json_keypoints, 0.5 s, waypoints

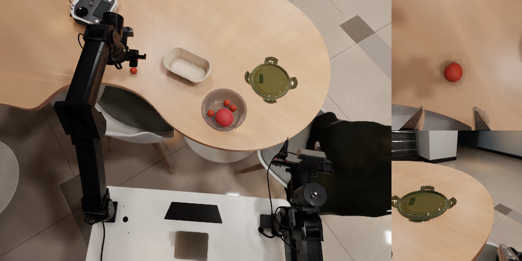R 246 -323 153, 99 -11 -11, -11 -99 3, 88. L 524 290 104, 27 0 -96, -1 -100 -1, 40. Camera 23 9 915, 30 1 -95, 7 -100 2
{"right": {"points": [127.6, -309.0, 166.3, 252.1, -269.2, 151.5, 240.1, -376.2, 155.2]}, "left": {"points": [491.9, 289.7, 219.7, 524.1, 260.1, 104.0, 524.9, 320.5, 104.5]}}

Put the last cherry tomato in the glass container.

{"right": {"points": [127.6, -308.9, 166.4, 252.1, -269.2, 151.5, 240.1, -376.2, 155.3]}, "left": {"points": [514.6, 286.1, 138.0, 547.0, 256.0, 22.2, 548.0, 317.4, 22.8]}}
